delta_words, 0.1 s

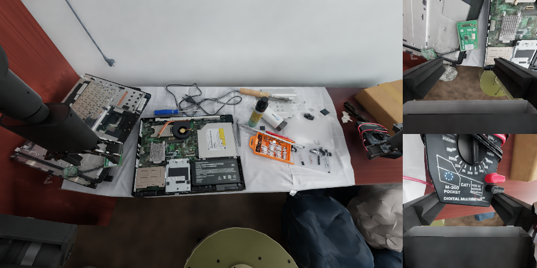R 606 510 212, 27 96 2, 96 -27 7, 74. L -248 424 150, -1 100 -1, 100 1 6, 78. Camera 555, 2 88 48, 100 -2 0

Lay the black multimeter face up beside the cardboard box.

R down 10 tipaway 0 close 18 L right 0 tipaway 0
